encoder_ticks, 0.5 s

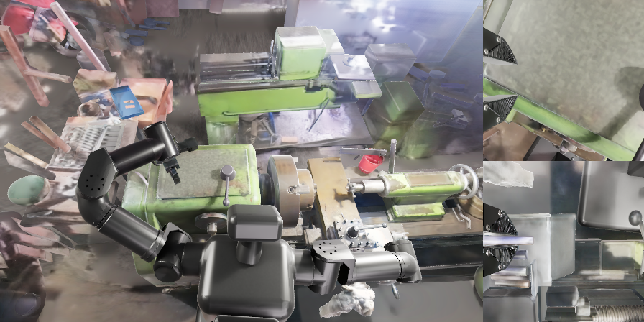R joints -60 -79 134 -103 0 13 4, 143 -425 -324, 13 10 -99, 98 14 15, 11. L joints 21 129 30 -117 77 67 -41, 386 337 117, 0 0 -100, -84 -55 0, 39. Camera -200 23 1154, 56 2 -83, 7 -100 2
1361,1145,3571,878,2052,2199,2091,11,2287,3517,2392,720,2927,2810,1587,39

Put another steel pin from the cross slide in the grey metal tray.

1370,1167,3571,900,2038,2193,2080,23,2287,3517,2392,720,2927,2810,1587,40
